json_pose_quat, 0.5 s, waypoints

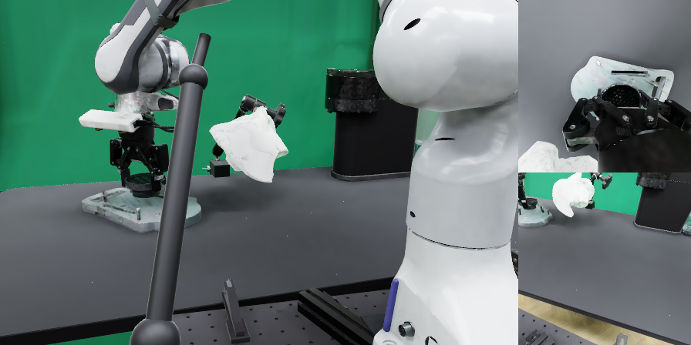R 578 356 67, -1 -1 -100, 67 74 -2, 78. Camera -428 332 380, 94 -22 -27, -23 -97 2
{"arm": {"position": [0.578, 0.356, 0.067], "rotation": [0.003, -0.357, -0.934, 0.009], "gripper": 0.078}}

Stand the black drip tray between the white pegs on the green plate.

{"arm": {"position": [0.585, 0.362, 0.041], "rotation": [-0.001, -0.357, -0.934, 0.000], "gripper": 0.038}}
